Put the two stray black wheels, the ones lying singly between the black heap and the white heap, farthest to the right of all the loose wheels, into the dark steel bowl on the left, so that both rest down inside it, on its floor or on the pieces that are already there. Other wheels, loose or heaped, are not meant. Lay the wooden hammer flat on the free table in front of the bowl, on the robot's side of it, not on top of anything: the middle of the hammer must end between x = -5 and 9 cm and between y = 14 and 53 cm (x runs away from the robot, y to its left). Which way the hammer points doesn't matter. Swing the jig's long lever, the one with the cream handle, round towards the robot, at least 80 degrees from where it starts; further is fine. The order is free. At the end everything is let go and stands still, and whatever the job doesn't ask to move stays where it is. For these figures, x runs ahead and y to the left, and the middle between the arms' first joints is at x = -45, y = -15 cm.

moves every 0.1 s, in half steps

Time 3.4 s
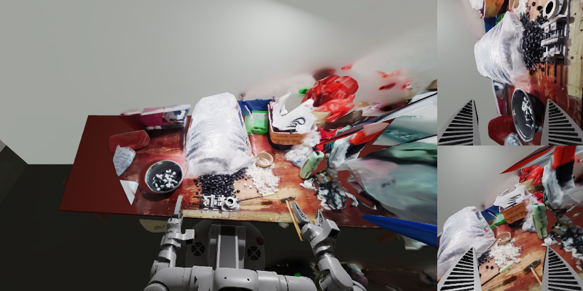C552 R603745356504538593593532483119e596776236 L455779369508533594497594467119e459747203

R491522523498490496491
R483546545495480492490
R476558564495472488480
R475564572495470486486e528496528
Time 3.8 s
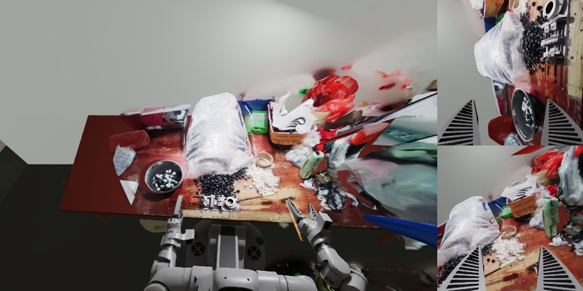C552 R600754364495540591596527493100e596779244 L455779369508533594497594467119e459747203

R471570572493468484479
R467578572491466485486
R467582576489464485479e557474516
R467580578491464485486e582454504
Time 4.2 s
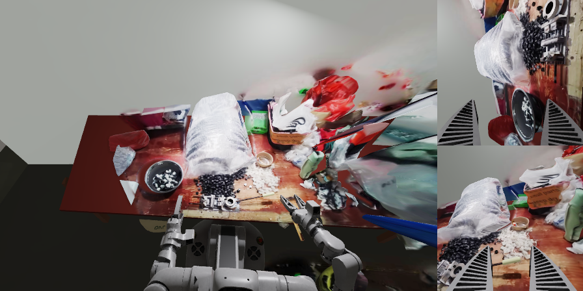C552 R592771381477547585597516518066e606775249 L455779369508533594497594467119e459747203

R473576574491466485479
R475576570491466485486
R481572573493468482479e586436550
R481568577495468482486e577436567
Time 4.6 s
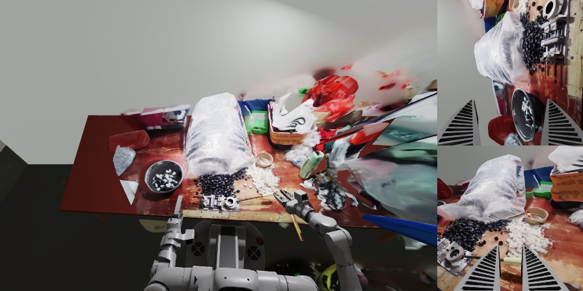C552 R584788395462555574591509540035e621765255 L455779369508533594497594467119e459747203

R485566579495468482479
R488558585495470482486
R492550587497472482485
R498540588499474484492
